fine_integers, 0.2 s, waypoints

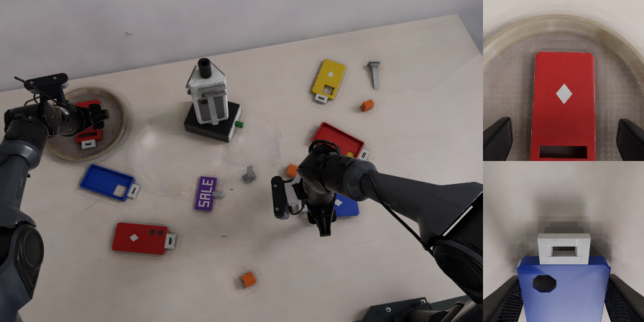R 282 -193 22, -3 -18 -98, 99 -15 0, 59. L 584 292 52, 50 -1 -87, -2 -100 0, 80. Camera 116 11 764, 37 -8 -92, -21 -98 0
28183,-19282,2201,22898,19680,-2137,5939,58403,29204,5153,30278,-366,8084,7952

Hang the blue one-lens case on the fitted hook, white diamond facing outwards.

28556,-18273,6501,22928,19795,-1527,1884,58382,29203,5141,30275,-365,8092,7958
